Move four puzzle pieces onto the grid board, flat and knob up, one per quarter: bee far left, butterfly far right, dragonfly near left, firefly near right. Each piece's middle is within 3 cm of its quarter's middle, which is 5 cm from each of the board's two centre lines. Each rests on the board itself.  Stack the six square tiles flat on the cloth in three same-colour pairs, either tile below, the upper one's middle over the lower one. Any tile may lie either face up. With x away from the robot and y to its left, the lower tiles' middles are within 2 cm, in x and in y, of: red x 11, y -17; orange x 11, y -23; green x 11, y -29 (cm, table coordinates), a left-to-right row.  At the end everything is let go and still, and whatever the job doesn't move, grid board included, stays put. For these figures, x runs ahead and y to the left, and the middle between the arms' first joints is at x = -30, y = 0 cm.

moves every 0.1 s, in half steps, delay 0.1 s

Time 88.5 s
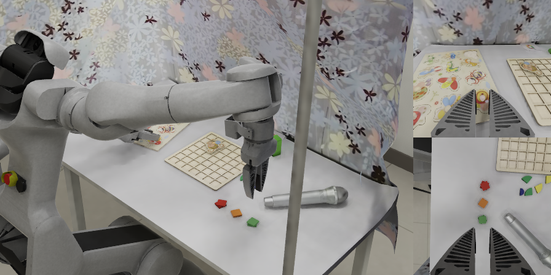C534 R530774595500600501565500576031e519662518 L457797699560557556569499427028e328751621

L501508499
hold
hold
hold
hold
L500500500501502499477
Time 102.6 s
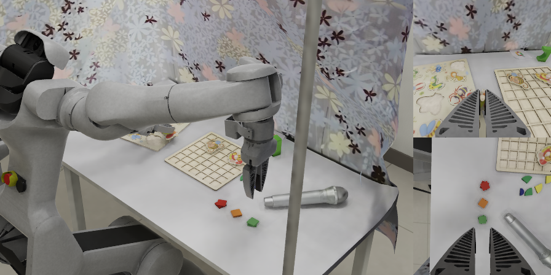C534 R530774595500600501565500576031e519662518 L472789697563557552564499423010e338752637

L539496454501508499490
L549496444501510499490
L532492469
L530494471500504500490
L539496457500506500490
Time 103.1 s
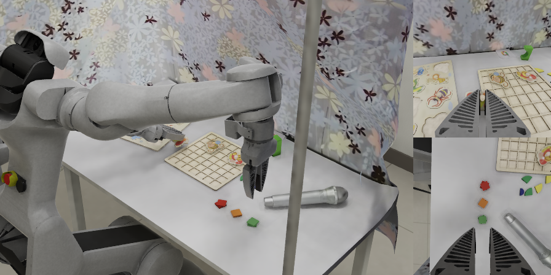C534 R530774595500600501565500576031e519662518 L480789686567557548559500419010e343754637

L547498445500510500490
L529496469
L529496469500504500490
L539498454500506500490
L549498444500510500490
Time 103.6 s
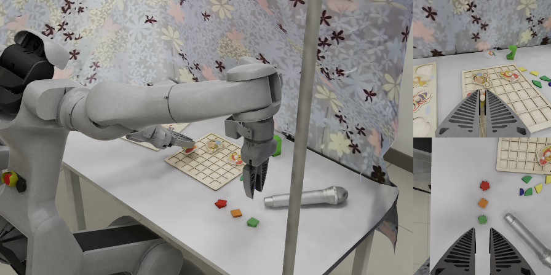C534 R530774595500600501565500576031e519662518 L489789675570557543553499415010e349756637

L532496469501506499490
L530498471501506499490
L540500455500508500490
L545500448500508500490
L532498469
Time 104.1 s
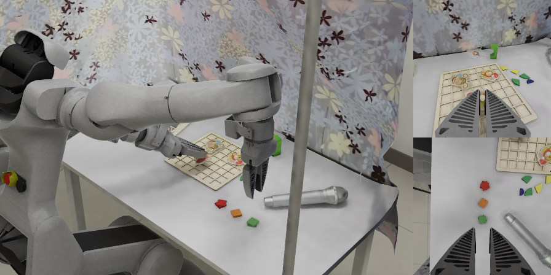C534 R530774595500600501565500576031e519662518 L498790662573557538547499412010e356757637

L523508478501504499490
L520516480
L519520482500504500490e510502493
L517514486
L516512485
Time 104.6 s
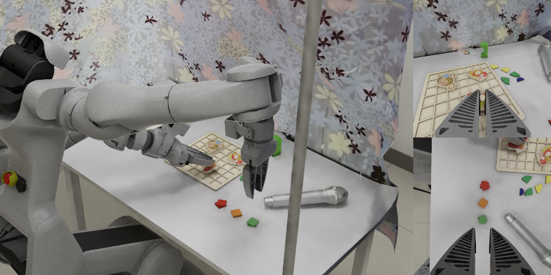C534 R530774595500600501565500576031e519662518 L504793656574557536544500410010e360758636

L511510486
L510504493500502497490
L510504493
L507506496
L509504494
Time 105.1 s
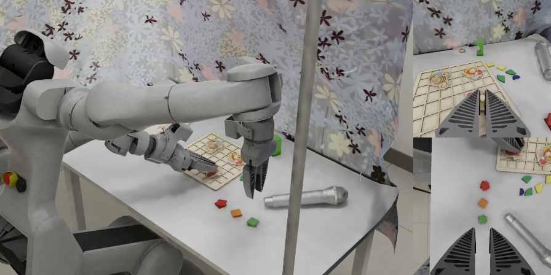C534 R530774595500600501565500576031e519662518 L506796653575557535543499410010e361758635

L507502496
L506502500
L504500501
hold
hold
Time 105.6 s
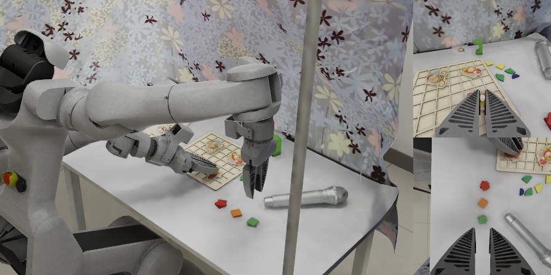C534 R530774595500600501565500576031e519662518 L506797653575557535543499410010e361758635

hold
hold
hold
L500500500500502500520
L500500500500502500520
L500500500500500500517
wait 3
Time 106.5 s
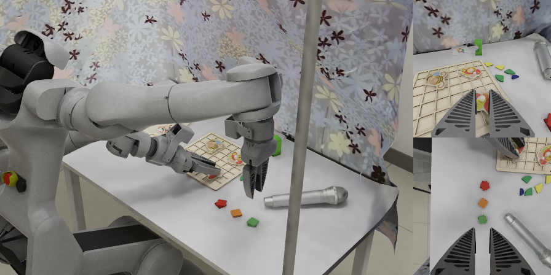C534 R530774595500600501565500576031e519662518 L507797653575556534542499409028e361758635

hold
L479472512500496500500
L460442525500494500500
L447454529499492501500
L442480532499492501500
L437494533500492503500
L459500518
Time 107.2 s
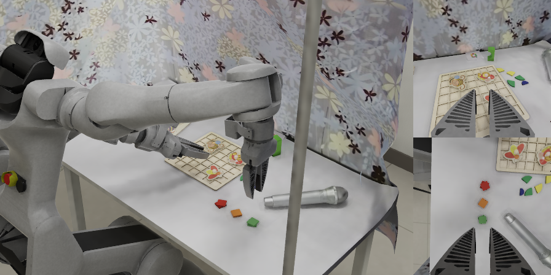C534 R530774595500600501565500576031e519662518 L496787661573556540549499413028e355758633

L460506519499496501500
L449506533499492501500
L440506539499490501500e451492481
L463506519
L462506521499494501500
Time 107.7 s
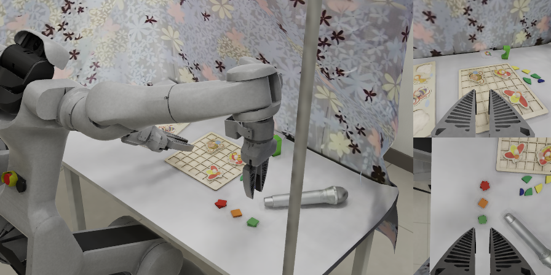C534 R530774595500600501565500576031e519662518 L485786670570556544554499416028e346756631

L447504535500492500500
L439506537499492501500
L462506518
L463506519499496501500
L450506529499492501500
